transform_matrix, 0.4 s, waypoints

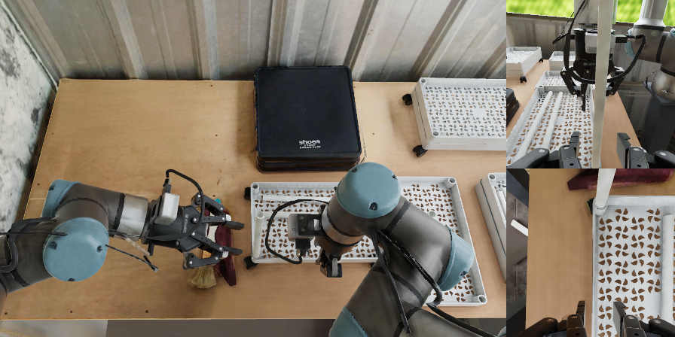R 340 -109 84, 0 4 -100, 100 -3 0, 33. L 350 61 153, -8 -89 -44, -100 9 0, 44. Camera 120 52 878, 46 -3 -89, -3 -100 2
right matrix: 0.026 1.000 0.005 0.340 0.999 -0.026 0.040 -0.109 0.040 0.004 -0.999 0.084; gripper: 0.033
left matrix: -0.036 -0.996 -0.079 0.350 -0.443 0.087 -0.892 0.061 0.896 0.003 -0.444 0.153; gripper: 0.044

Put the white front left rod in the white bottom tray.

right matrix: 0.026 1.000 0.003 0.335 0.999 -0.026 0.045 -0.107 0.045 0.002 -0.999 0.050
left matrix: -0.040 -0.995 -0.087 0.346 -0.435 0.095 -0.896 0.023 0.900 0.002 -0.436 0.136
